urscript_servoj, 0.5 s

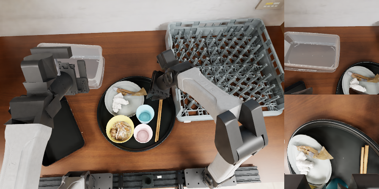R joints 22 110 79 -42 -18 39, 328 -26 86, 15 40 -91, -20 -88 -42, 23. L joints -1 72 72 -41 1 0, 336 238 255, 75 -2 -66, -3 -100 0, 74. Camera 69 22 794, 36 -2 -93, -5 -100 0
servoj([0.3891, 1.9169, 1.3865, -0.7371, -0.3163, 0.6751]) # right
rq_move(175) # right
servoj([-0.0124, 1.2516, 1.2575, -0.7230, 0.0117, 0.0082]) # left
rq_move(1) # left

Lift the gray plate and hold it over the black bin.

servoj([0.4212, 1.9572, 1.3035, -0.5899, -0.3154, 0.6937]) # right
rq_move(170) # right
